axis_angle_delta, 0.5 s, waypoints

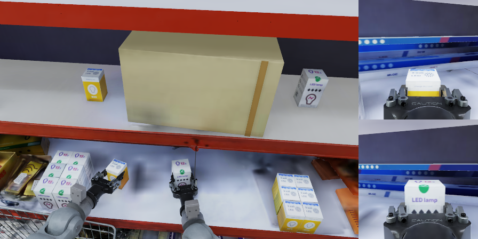R 701 -23 73, 99 14 -8, 14 -99 0, 61. L 715 226 72, 90 -40 -20, -40 -91 0, 54. Camera 2 11 913, 77 -3 -63, -2 -100 2

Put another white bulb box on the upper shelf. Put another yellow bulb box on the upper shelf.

right position: -1.1 -0.8 3.7; rotation: 0.19 -0.63 -0.75 1.1; gripper: 5.6
left position: -0.6 0.0 2.9; rotation: -0.05 -0.86 0.51 0.8; gripper: 4.8
